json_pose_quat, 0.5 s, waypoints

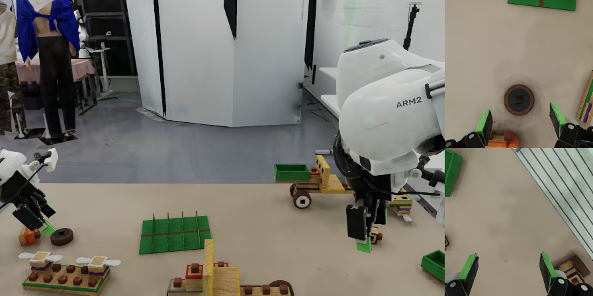R 385 -302 150, 0 -22 -98, -76 64 -14, 76. L 575 381 53, 19 -46 -87, -92 -39 0, 76. Camera -138 -20 528, 93 -1 -36, -1 -100 0
{"right": {"position": [0.385, -0.302, 0.150], "rotation": [0.047, 0.414, -0.904, 0.098], "gripper": 0.076}, "left": {"position": [0.575, 0.381, 0.053], "rotation": [0.143, 0.805, -0.535, 0.213], "gripper": 0.076}}

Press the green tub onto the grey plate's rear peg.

{"right": {"position": [0.397, -0.437, 0.099], "rotation": [0.012, 0.299, -0.953, 0.042]}, "left": {"position": [0.575, 0.381, 0.054], "rotation": [0.143, 0.805, -0.536, 0.213]}}
